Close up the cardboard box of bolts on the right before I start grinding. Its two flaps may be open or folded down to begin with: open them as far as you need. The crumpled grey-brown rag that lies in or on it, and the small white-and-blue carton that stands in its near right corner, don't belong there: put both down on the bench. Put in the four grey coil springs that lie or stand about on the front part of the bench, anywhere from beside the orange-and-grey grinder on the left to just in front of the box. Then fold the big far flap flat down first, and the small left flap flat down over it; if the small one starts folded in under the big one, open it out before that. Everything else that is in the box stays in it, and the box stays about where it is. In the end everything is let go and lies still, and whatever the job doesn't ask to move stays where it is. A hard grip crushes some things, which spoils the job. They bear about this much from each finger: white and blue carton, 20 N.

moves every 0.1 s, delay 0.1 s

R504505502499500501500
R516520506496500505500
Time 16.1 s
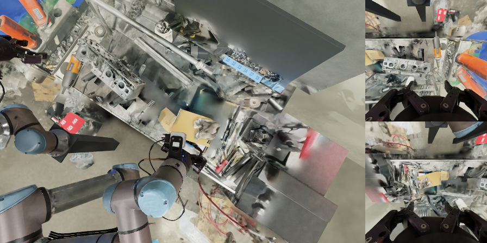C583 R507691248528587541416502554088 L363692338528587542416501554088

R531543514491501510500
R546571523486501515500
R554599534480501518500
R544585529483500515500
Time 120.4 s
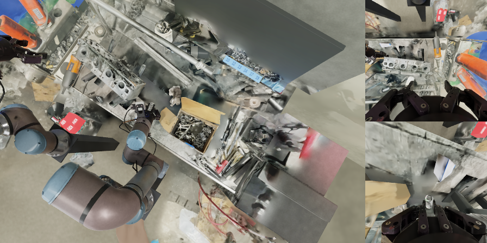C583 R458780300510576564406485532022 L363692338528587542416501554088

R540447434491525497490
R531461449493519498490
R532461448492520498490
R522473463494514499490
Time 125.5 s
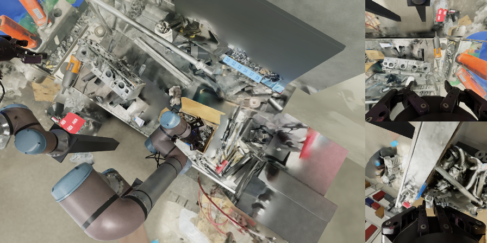C583 R525782250550581470507530595022 L363692338528587542416501554088

R500499500500500499521
R500499500500500499521
R500499500500500499521
hold
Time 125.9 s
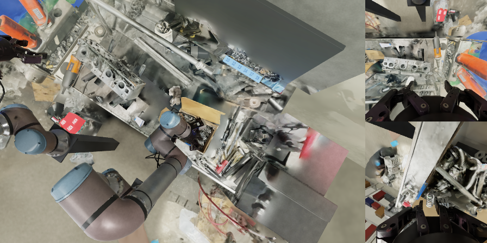C583 R525782250550581470507530595041 L363692338528587542416501554088

hold
hold
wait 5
R488481507
R477462514
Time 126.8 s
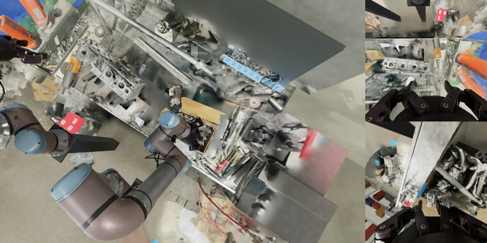C583 R525781250551581470508530595043 L363692338528587542416501554088

R466444521
R458432525
R448430522501494501500
R458445516501494501500
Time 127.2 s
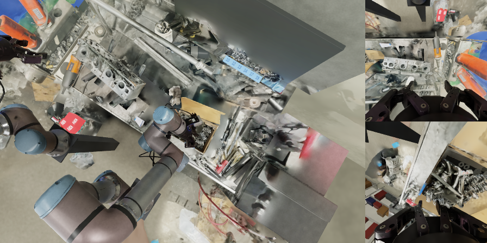C583 R518770254550581470507530595043 L363692338528587542416501554088

R452447513501489501500
R445450509501484501500
R436448508501479501500
R429446507501475501500
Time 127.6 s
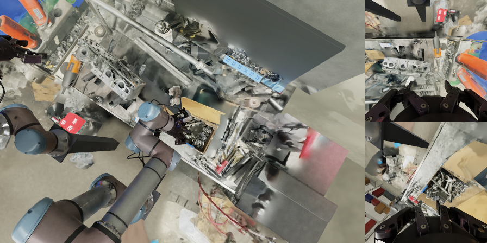C583 R506757258552582475499529596043 L363692338528587542416501554088

R443459505501480501500
R441460504501479501500
R438459503501478502500
R432454504501475502500
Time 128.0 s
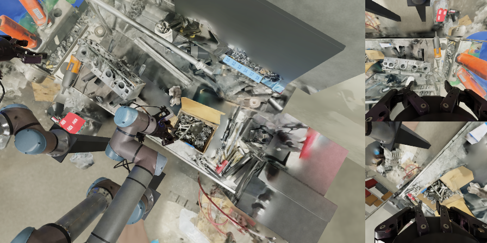C583 R491746259555582486481529594043 L363692338528587542416501554088

R426449505501473502500
R443459504501479501500
R441458504500478501500
R439457504500478501500
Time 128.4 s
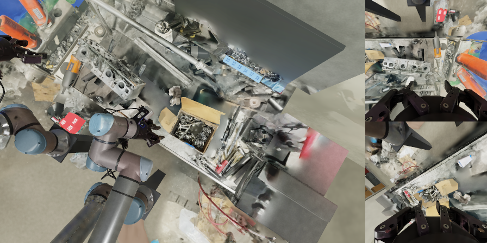C583 R475735260555583498462527588043 L363692338528587542416501554088

R432452505501475501500
R426448505501473502500
R442459504501479502500
R440458503501479502500
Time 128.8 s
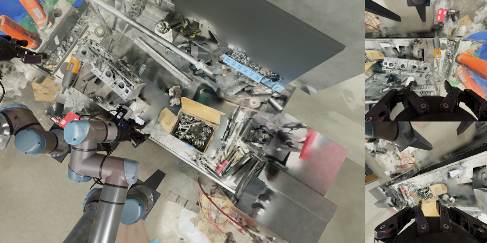C583 R459724262554584509446527579043 L363692338528587542416501554088

R438457503501478502500
R431452504501475501500
R425448505501473501500
R442459504501479501500
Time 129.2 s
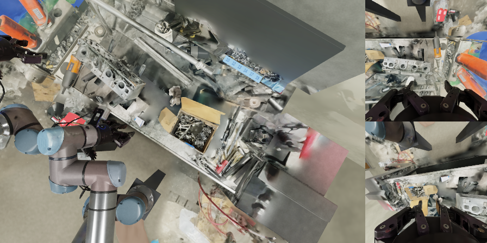C583 R444714263550584519431525568043 L363692338528587542416501554088

R440458504501478501500
R457470502500485501500
R470479502500489501500
R482487501500494501500
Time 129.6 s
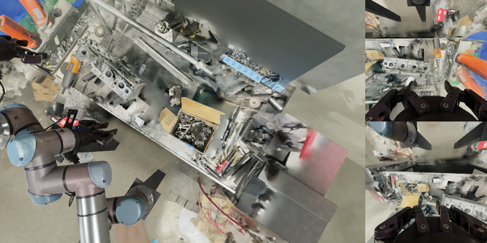C583 R430704264545585528420524555043 L363692338528587542416501554088

R491493501500497500500
R496496500
R498498500
hold
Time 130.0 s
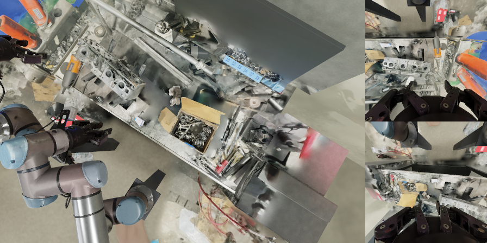C583 R427702264544585530418524552043 L363692338528587542416501554088

hold
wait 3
R499502503
R496507509500498501500
R491516519500495502500
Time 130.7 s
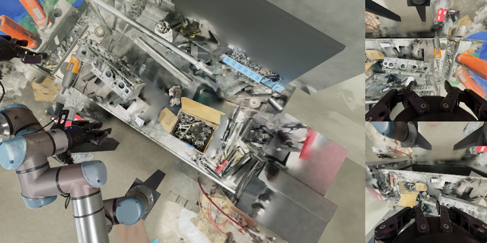C583 R427702264544585530418524552043 L363692338528587542416501554088

R484526531499491502500
R477538542498488503500
R471549552498484503500
R465559559498481503500
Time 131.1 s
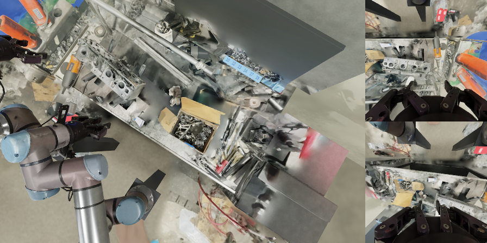C583 R424707271541586532415523547043 L363692338528587542416501554088

R460569563498478504500
R455578565499476504500
R452585563499474504500
R450590560500472503500
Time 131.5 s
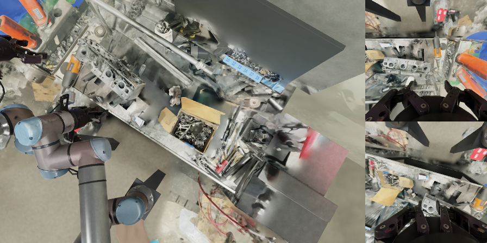C583 R414722286532587537407521531043 L363692338528587542416501554088

R450593554500471503500
R450594547501470503500
R451593539502470502500
R453589530503471502500
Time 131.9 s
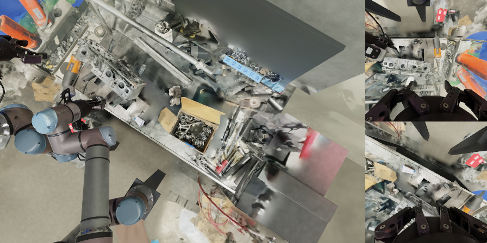C583 R402744300520588544402518508043 L363692338528587542416501554088

R456585522503472501500
R459578515504473501500
R463570508504475500500
R468562503504478500500
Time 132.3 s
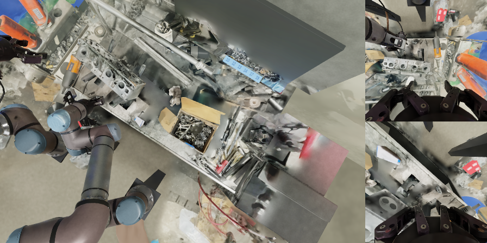C583 R392765307508587549403517486043 L363692338528587542416501554088

R473552500503481500500
R479541498503485500500
R485530497502489500500
R490519497501492500500
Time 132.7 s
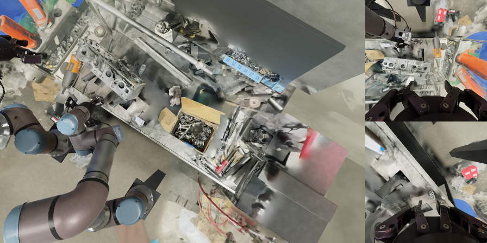C583 R385778307500585553406518471043 L363692338528587542416501554088

R494511497501495500500
R497506498
R498503498
R499502499
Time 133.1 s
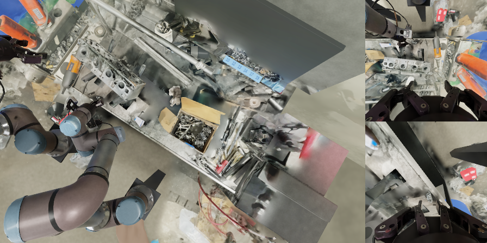C583 R383781307497585553408518466043 L363692338528587542416501554088

R499502499
hold
hold
hold
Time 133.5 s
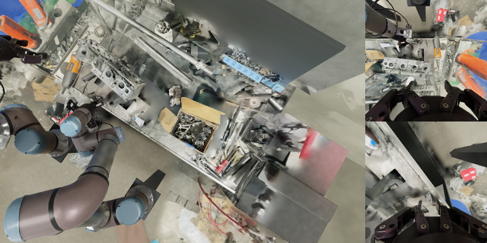C583 R383781307497584553408518466043 L363692338528587542416501554088

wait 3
R500509507500502500500
R498527518500504500500
R497536524500504500500
R497531521500504500500
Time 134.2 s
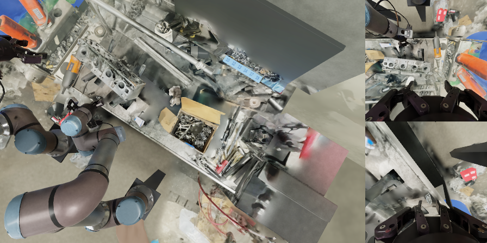C583 R383784308497585553408518466043 L363692338528587542416501554088

R498523515
R499513509
R499506505
R500502503
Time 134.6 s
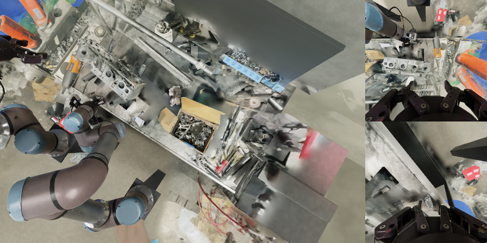C583 R382791312499585553407518469043 L363692338528587542416501554088

R500500502
hold
hold
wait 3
R500500500500500500460
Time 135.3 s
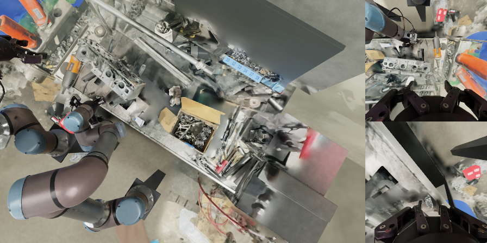C583 R382791313499585553407518469043 L363692338528587542416501554088

R500500500500500500460
R500500500500500500460
hold
R500500500500500500466
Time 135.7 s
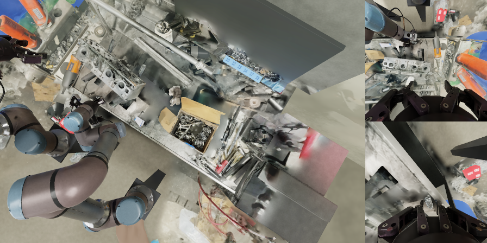C583 R382791313499585553407518469027 L363692338528587542416501554088

R500500500500500500481
R500500500500500500483
R500500500500500500483
R500500500500500500483
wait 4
R502487483
R504475466
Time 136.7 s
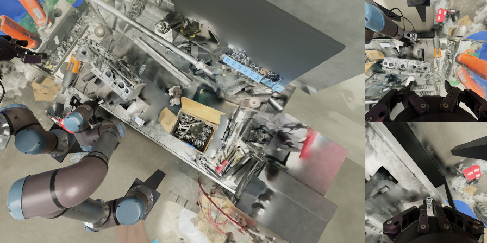C583 R382791313499585553407518469017 L363692338528587542416501554088

R510464451500501500490
R514456442499503501490
R526453443498509502490
R537452446497514503490
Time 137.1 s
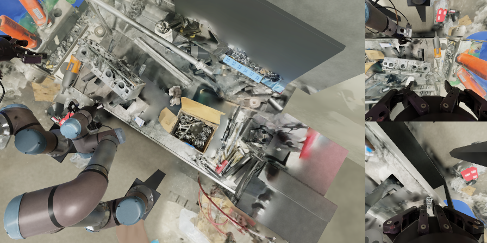C583 R384783303499585553406518470017 L363692338528587542416501554088

R547452450497519504490
R553453453496522505490
R556453454496524505490
R558453455496525505490
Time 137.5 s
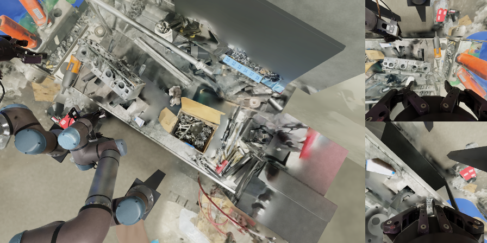C583 R394771291504586551402514483017 L363692338528587542416501554088

R558453455496525505490
R559453455496525505490
R559453455495525505490
R559453455495525505490
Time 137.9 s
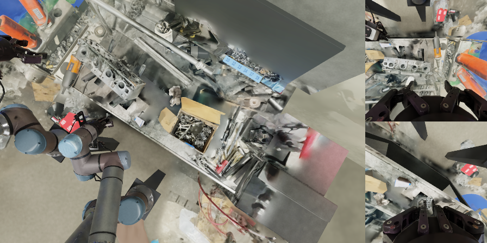C583 R408759281510588547401510503017 L363692338528587542416501554088

R544465465496519504490
R529475477498513503490
R516486486499508502490
R508493493500504501490
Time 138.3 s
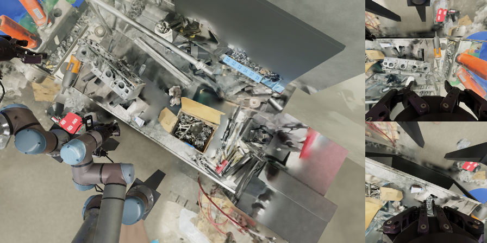C583 R419750272515590542402507520017 L363692338528587542416501554088

R504497497
R502499499
hold
hold
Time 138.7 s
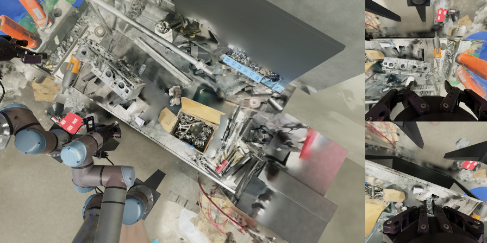C583 R421748271515590541403506522017 L363692338528587542416501554088

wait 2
R504502502499501500490
R516504509498504500490
R536508517497508501490
R561512526496514502490
R587516532495519502490
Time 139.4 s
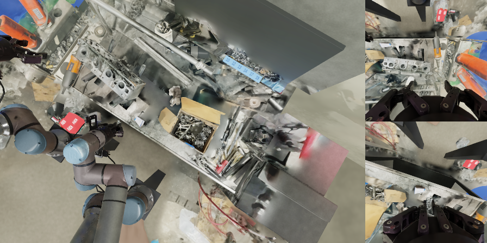C583 R425750272516591539403506525017 L363692338528587542416501554088

R613521533495524503490
R636526528494528504490
R611521520496522504490
R623524510496524505490
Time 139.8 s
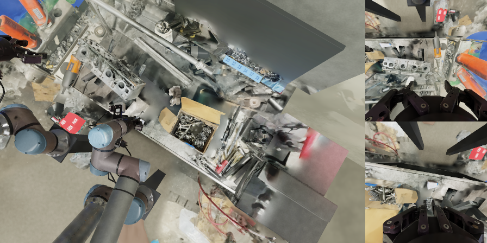C583 R449755280521593532410505543017 L363692338528587542416501554088

R633527498496526505490
R607522495497521504490
R618525485497523505490
R622527474498523505490
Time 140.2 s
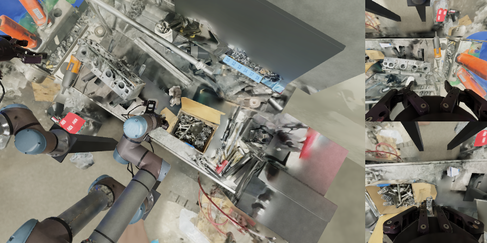C583 R478761281522594524420504560017 L363692338528587542416501554088

R597522476498518504490
R600524468499519505490
R594523463499518505490
R587522462499517504490
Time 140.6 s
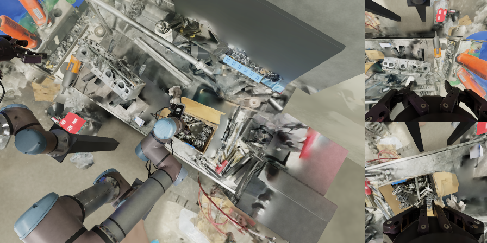C583 R503767275522596519431502572017 L363692338528587542416501554088

R570518467500514503490
R547512476500509502490
R528507485500506501490
R515503492
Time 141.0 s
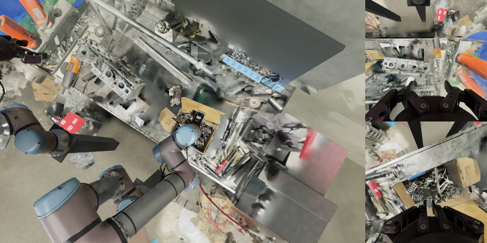C583 R521772267521596516440500580017 L363692338528587542416501554088

R508501497
R504500499
R503499500
R502499500
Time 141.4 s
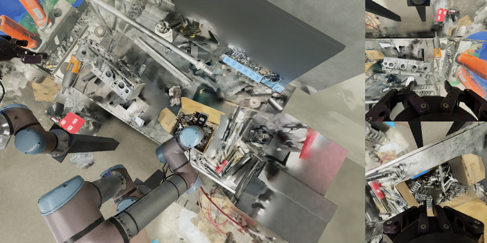C583 R523772266521597515442500581017 L363692338528587542416501554088

hold
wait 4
R499509500
R499525500
R499533500
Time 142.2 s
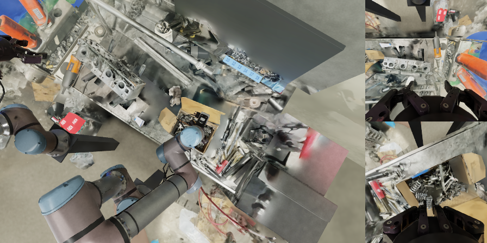C583 R524772266522596515442500581017 L363692338528587542416501554088

R498530500
R498522500
R498513500
R498507500
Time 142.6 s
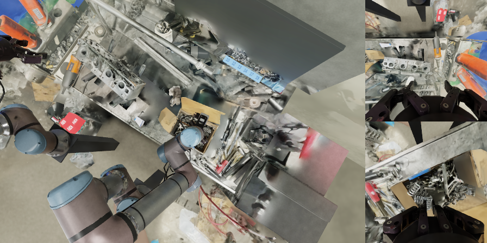C583 R524779266522596515442500581017 L363692338528587542416501554088

R499504500
R499502500
R499502500
hold
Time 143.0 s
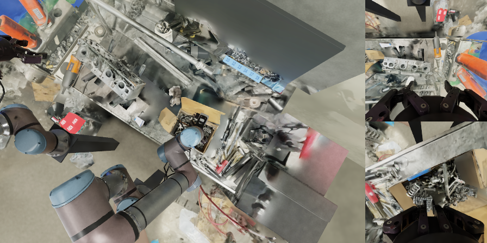C583 R524780266522596515442500581017 L363692338528587542416501554088

hold
hold
hold
hold
R500499500500500500533
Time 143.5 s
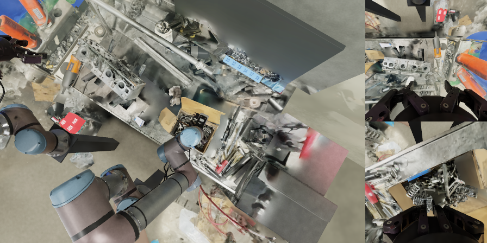C583 R524781266521597515442500581017 L363692338528587542416501554088

R500499500500500500533
R500499500500500500533
R500499500500500500533
R500499500500500500530
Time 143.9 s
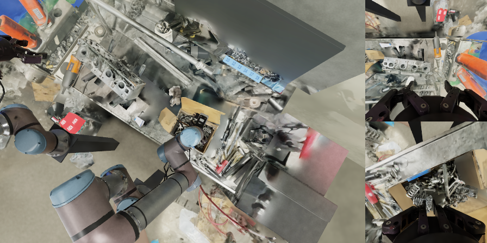C583 R524781266521597515442500581028 L363692338528587542416501554088

R500499500500500500513
hold
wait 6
R496480497
R491459493
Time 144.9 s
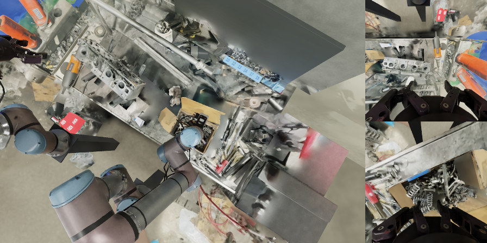C583 R524780266521597515442500581050 L363692338528587542416501554088

R489439495501498500500
R489426497501497499500
R497425513504492497500
R505427529506487495500
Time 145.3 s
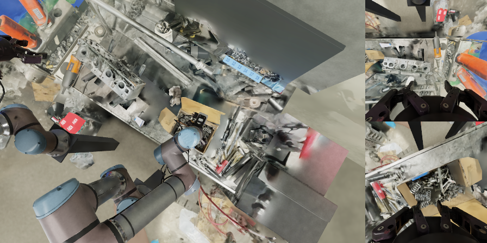C583 R522768265521596516441500581050 L363692338528587542416501554088

R512431543508482494500
R517434552509479493500
R520436557510478492500
R521437560510477492500
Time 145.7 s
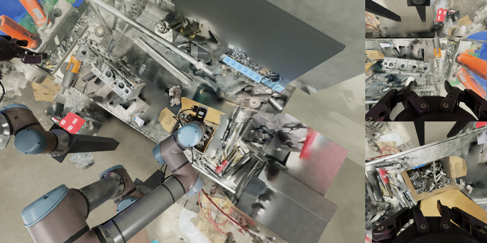C583 R524751274523594524431498572050 L363692338528587542416501554088

R522439561510477491500
R522439562510477491500
R517454547508482493500
R511469532505488496500
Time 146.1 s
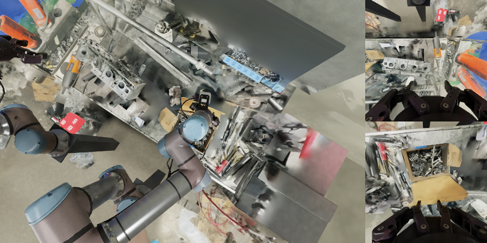C583 R529736289524590537418498558050 L363692338528587542416501554088

R506483518503493498500
R503492509501497499500
R501497504
R501499502
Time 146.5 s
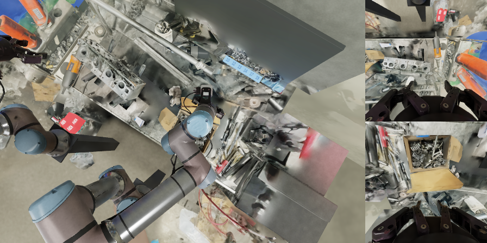C583 R531730294524588542414499551050 L363692338528587542416501554088

hold
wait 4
R497511507501498499500
R490534523503494498500
R481556538505489496500
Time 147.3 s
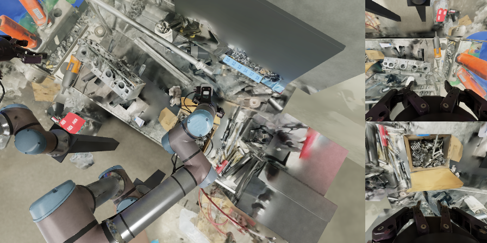C583 R531730295524588542414499551050 L363692338528587542416501554088

R477561541505488496500
R481549532504490497500
R486533521503494498500
R491518511502497499500
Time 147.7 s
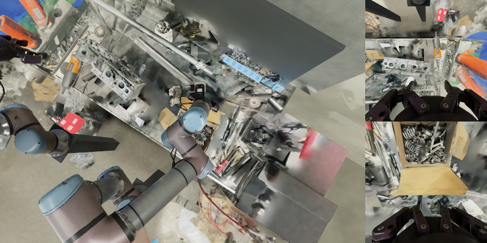C583 R527743304523585547410500543050 L363692338528587542416501554088

R495509505
R497505502
R498503501
hold
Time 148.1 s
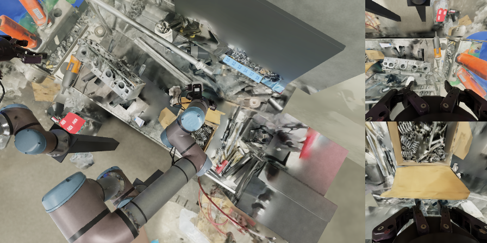C583 R526746306522585548409500542050 L363692338528587542416501554088

hold
hold
hold
hold
R499499494499500500460
